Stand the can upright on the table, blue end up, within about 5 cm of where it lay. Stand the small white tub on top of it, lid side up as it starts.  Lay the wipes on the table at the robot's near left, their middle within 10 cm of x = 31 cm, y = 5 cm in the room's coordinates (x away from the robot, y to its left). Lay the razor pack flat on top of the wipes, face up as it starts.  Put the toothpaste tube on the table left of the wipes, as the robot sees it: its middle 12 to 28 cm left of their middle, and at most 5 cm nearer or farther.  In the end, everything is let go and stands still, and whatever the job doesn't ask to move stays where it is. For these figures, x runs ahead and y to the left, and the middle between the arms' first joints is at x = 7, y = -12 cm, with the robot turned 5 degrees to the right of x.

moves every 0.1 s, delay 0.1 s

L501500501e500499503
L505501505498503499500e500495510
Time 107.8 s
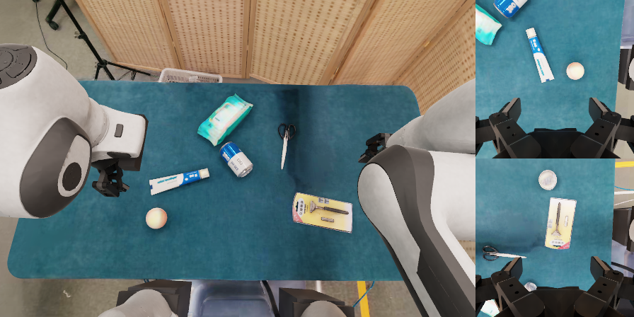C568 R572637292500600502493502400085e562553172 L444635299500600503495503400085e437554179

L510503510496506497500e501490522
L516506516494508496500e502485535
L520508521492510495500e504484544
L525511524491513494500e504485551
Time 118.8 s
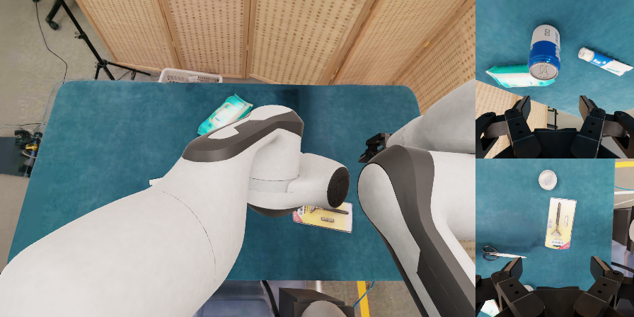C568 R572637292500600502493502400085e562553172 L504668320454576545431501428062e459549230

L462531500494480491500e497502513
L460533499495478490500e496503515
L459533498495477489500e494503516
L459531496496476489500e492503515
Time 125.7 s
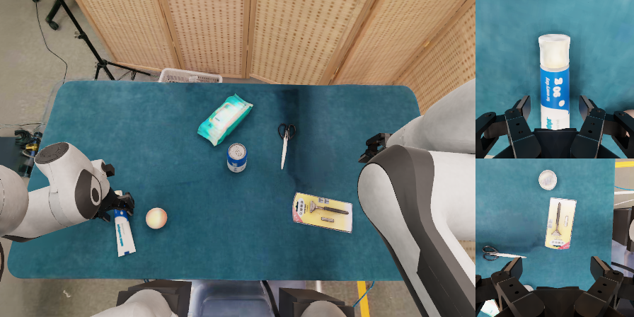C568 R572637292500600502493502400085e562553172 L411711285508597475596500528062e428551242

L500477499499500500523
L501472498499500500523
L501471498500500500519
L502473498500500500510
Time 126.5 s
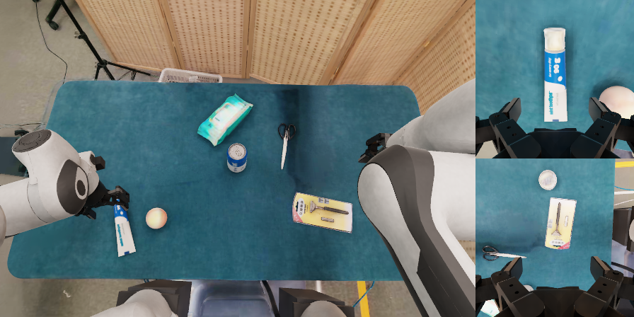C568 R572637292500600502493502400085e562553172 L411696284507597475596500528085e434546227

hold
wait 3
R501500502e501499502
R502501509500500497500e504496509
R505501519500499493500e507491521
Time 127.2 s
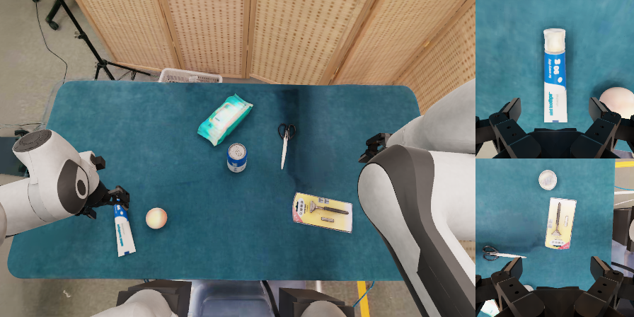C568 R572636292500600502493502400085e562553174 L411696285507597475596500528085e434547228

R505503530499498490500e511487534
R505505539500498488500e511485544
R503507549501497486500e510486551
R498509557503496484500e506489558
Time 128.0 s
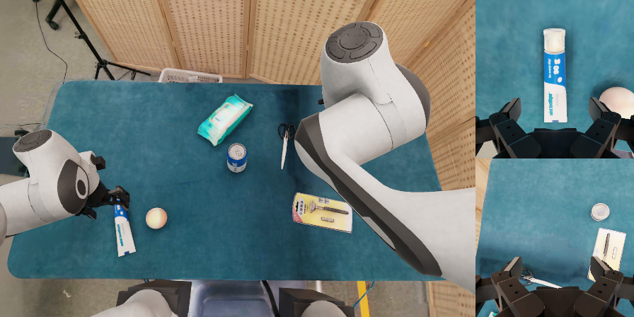C568 R568644332539591513509510401085e564546213 L411696285507597475596500528085e434547228

R453533572510486484500e472518569
R443538565511484486500e466524562
R436542557512482488500e460529554
R432546548511481490500e458533546
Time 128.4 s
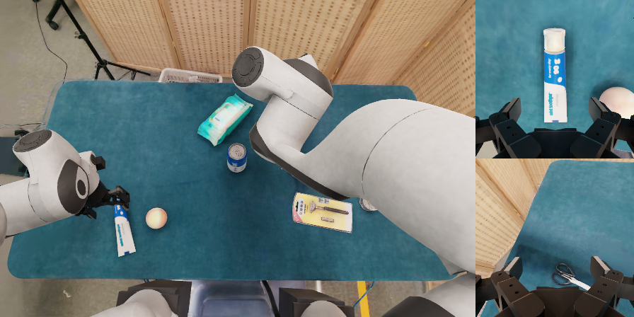C568 R546660360552578536535519408085e552554240 L411696285507597475596500528085e434547228

R432549538510481492500e458536539
R432549528508482493500e459538531
R436546518507483495500e462536523
R445542511506484497500e468532516
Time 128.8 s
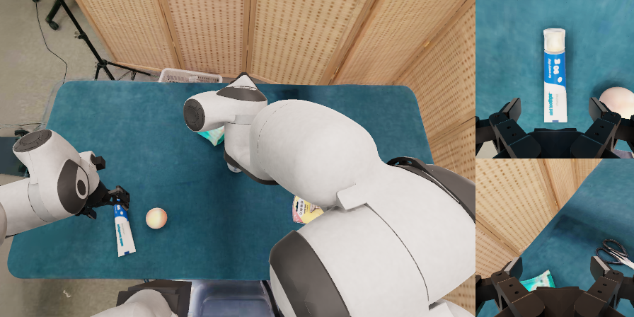C568 R516681373547566559561524425085e535568255 L411696285507597475596500528085e434547228

R457535506504486498500e475527511
R469526502503490498500e482520507
R482515502502495499500e489512504
R493505502e496505501
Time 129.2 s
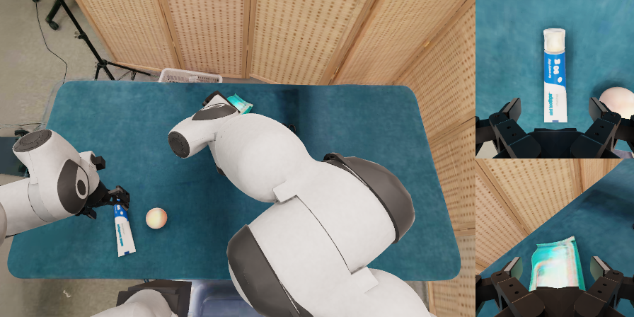C568 R499694374538561570574525438085e525579259 L411696285507597475596500528085e434547228

hold
hold
hold
hold
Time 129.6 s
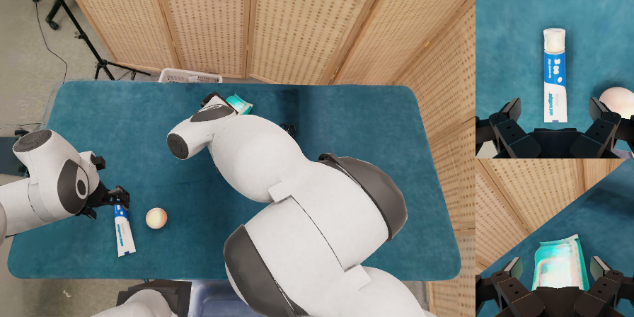C568 R498695375537561570574526438085e524580260 L411696285507597475596500528085e434547228

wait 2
R500512499500501502500
R500524498501502503500
R501530498500499500500
R501527500499497496500
R500512502498496494500
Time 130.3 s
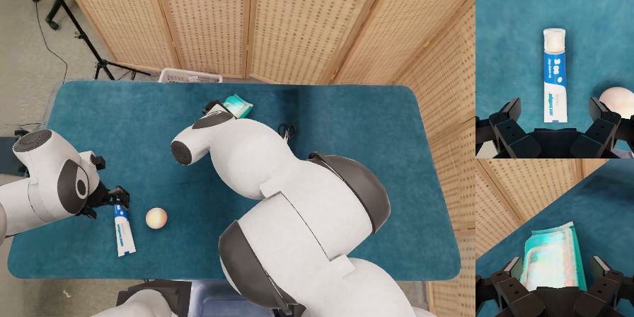C568 R499705373537561570575526438085e522584262 L411696285507597475596500528085e434547228

R501502503497495492500
R498499505496496492500
R496500507495498491500
R490504507496502495500
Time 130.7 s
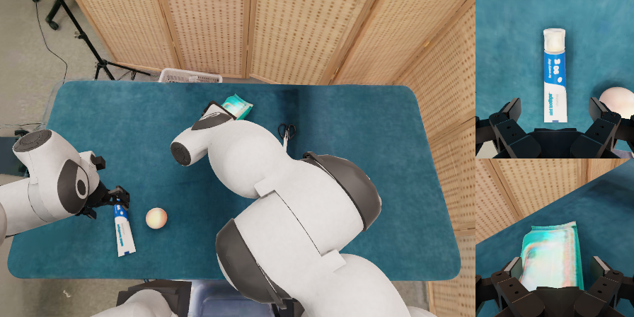C568 R499706375539560569581514443085e521587263 L411696285507597475596500528085e434547228

R485506506498506500500
R484510501499506503500
R482513498500506504500
R484517493500502503500
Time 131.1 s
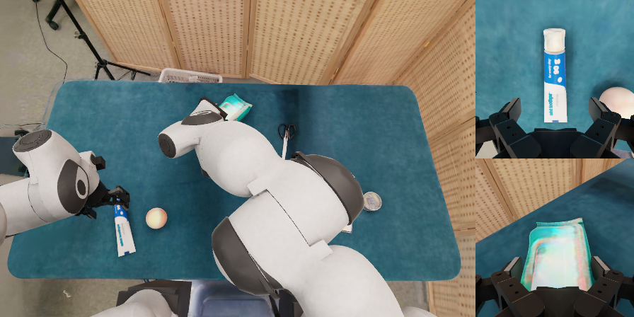C568 R494708376544561565577512437085e519592265 L411696285507597475596500528085e434547228

R487520490499498500500
R492517491498497500500
R495514492498499502500
R496512493498500502477
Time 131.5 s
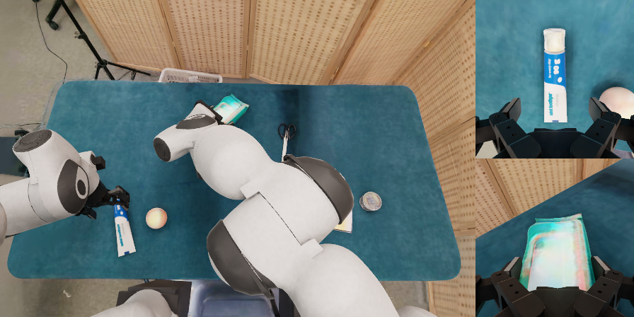C568 R491710376544560566577512438085e517594265 L411696285507597475596500528085e434547228

R496511493498500502477
R496511493498500502479
R496512493498500502479
R496512493498500502479
R496511493
R497503494
R499494495
R501480497
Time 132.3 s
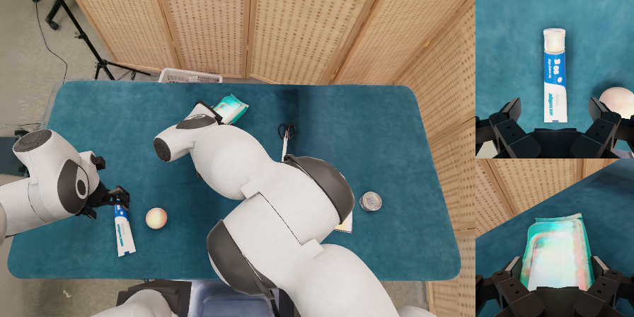C568 R491710375544561566577512438083e517593264 L411696285507597475596500528085e434547228

R505468500
R504474503
R502491500
R500505498
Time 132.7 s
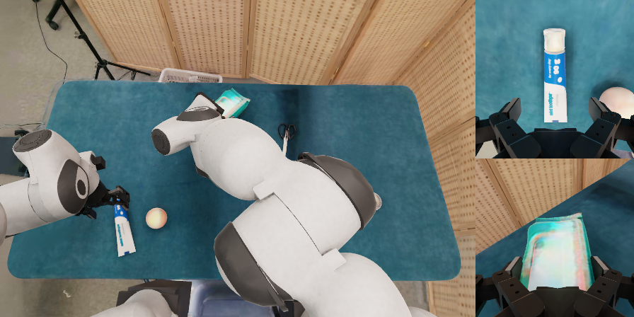C568 R492700375543563565577513438083e520587263 L411696285507597475596500528085e434547228

hold
R499495503
R500495503
R501497501
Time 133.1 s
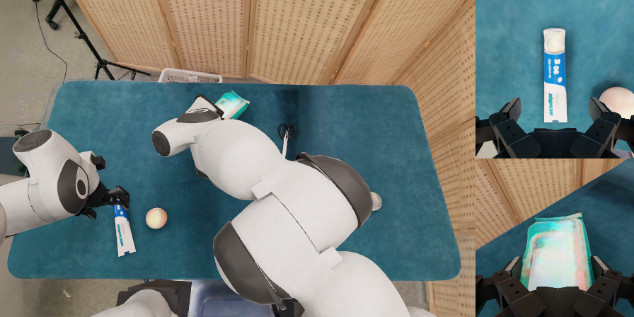C568 R491702375543563565577512437083e520587263 L411696285507597475596500528085e434547228

R500497501
R500497501
R500497501
R500497501
R500497501
R500497501
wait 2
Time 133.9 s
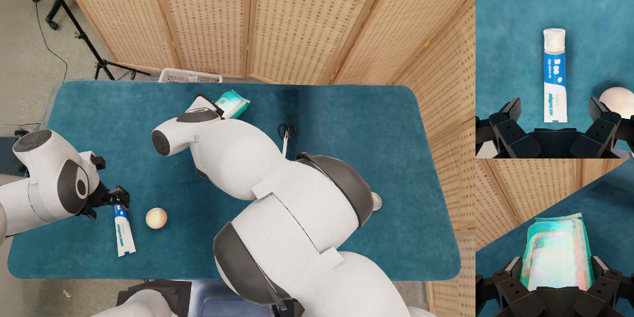C568 R491701375543562565577512437083e520587263 L411696285507597475596500528085e434547228

R498499497500499499490e500498498
R491495488500496499490e500491493
R482490474501492499490e500481485
R475485459502488500490e502471477
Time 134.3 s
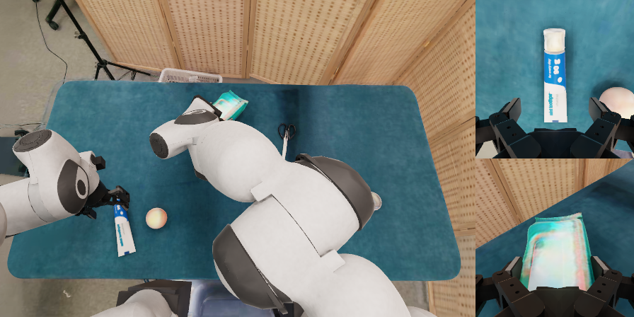C568 R489700372541562567580511441083e520585261 L411696285507597475596500528085e434547228

R472484446502484500490e505465471
R472484436502481500490e508463467
R473484426502479500490e512462463
R476485418501478500490e517462461
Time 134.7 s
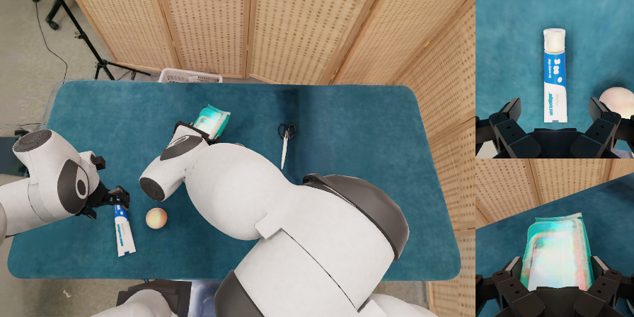C568 R476694348523560576592511463083e522572249 L411696285507597475596500528085e434547228

R482487412500477501490e521464460
R490489412500476501490e525467460
R499493414499476501490e528471462
R505496420499478501490e528477466
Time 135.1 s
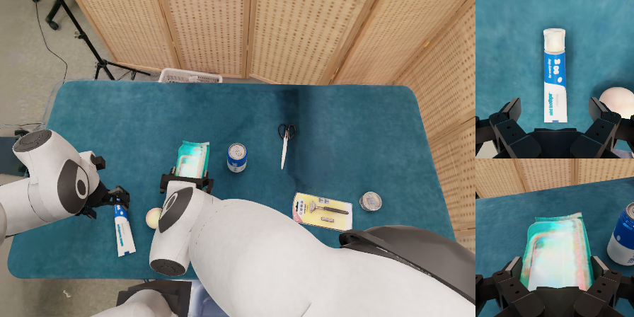C568 R468689311496561579599511497083e530558232 L411696285507597475596500528085e434547228

R509498430498481501490e527482471
R511499443499484501490e524486477
R511501458499488500490e519491484
R508501476499493500490e511495491
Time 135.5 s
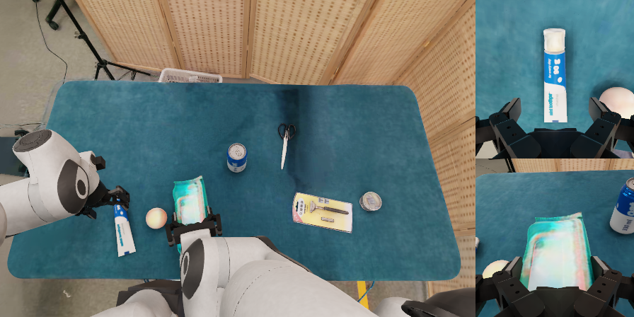C568 R471688283475562574597511524083e540550221 L411696285507597475596500528085e434547228

R503500492e504498497
hold
hold
hold
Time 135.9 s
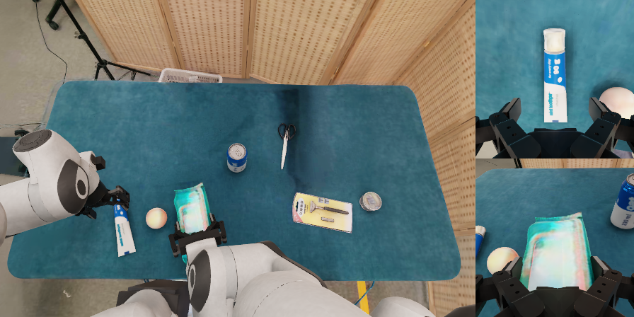C568 R473688280472563573596511527083e543549219 L411696285507597475596500528085e434547228

hold
hold
R500514500
R499527500
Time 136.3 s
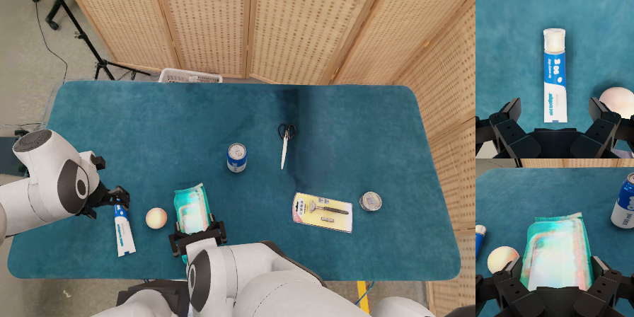C568 R473689279472563572595512527083e541550220 L411696285507597475596500528085e434547228

R499537501
R497536501
R498528500
R499525500
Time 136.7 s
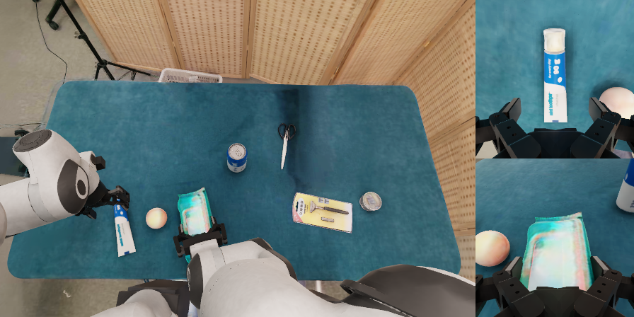C568 R473703279472563572596511527083e530555225 L411696285507597475596500528085e434547228

R499515500500500501514
R498507500
hold
R500500500
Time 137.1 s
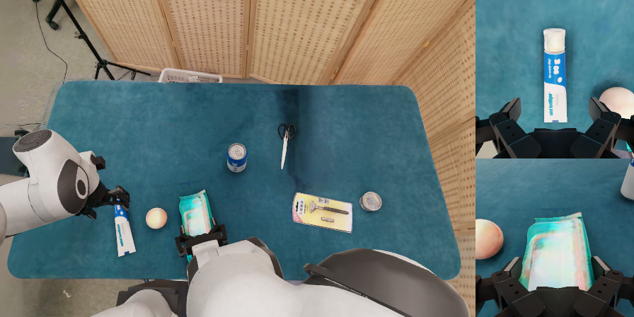C568 R473708280471563572595512527085e524559228 L411696285507597475596500528085e434547228

hold
hold
R502493499
R503484500
R504474500
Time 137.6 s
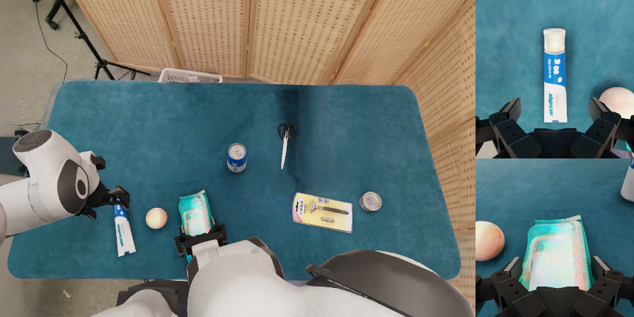C568 R472706280471562573595512528085e526558227 L411696285507597475596500528085e434547228

R506471500
R505484499
R503497499
R502505499
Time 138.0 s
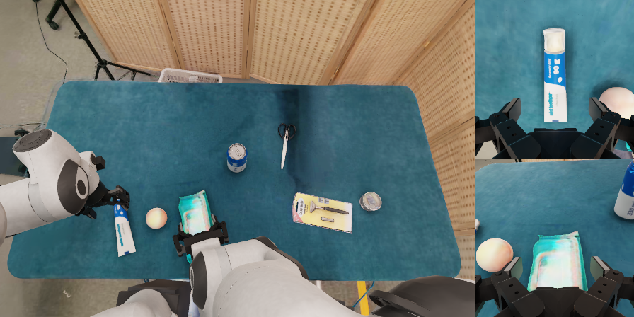C568 R474697280471562572595513528085e535553223 L411696285507597475596500528085e434547228

R501503499
hold
hold
hold
hold
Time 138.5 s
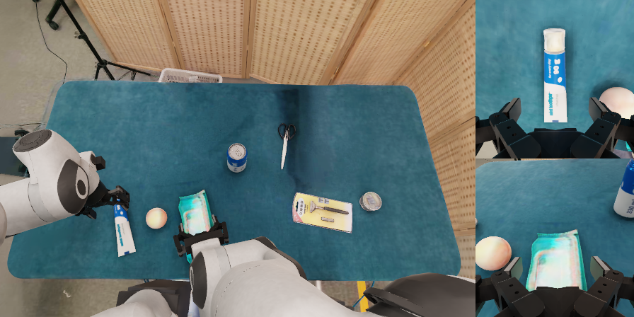C568 R474698280471563572595512527085e534553224 L411696285507597475596500528085e434547228

hold
R503500503500501500500e500500501
R510501509500506499500e502500503
R523501518499512499500e504499505
R534501524497517499500e508499507
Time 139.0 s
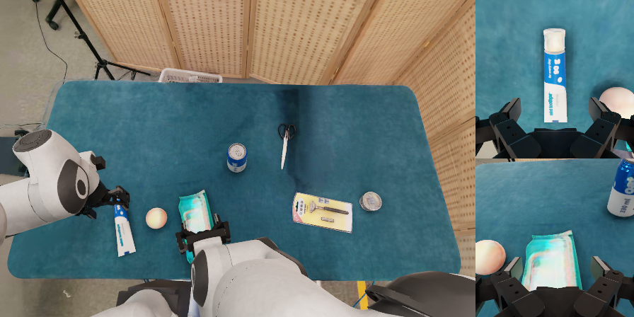C568 R477698282476563574597512521085e535553224 L411696285507597475596500528085e434547228

R544501527496521499500e511498508
R553501528495525498500e514498509
R560502527495528499500e515498510
R564503523494530500500e516498510
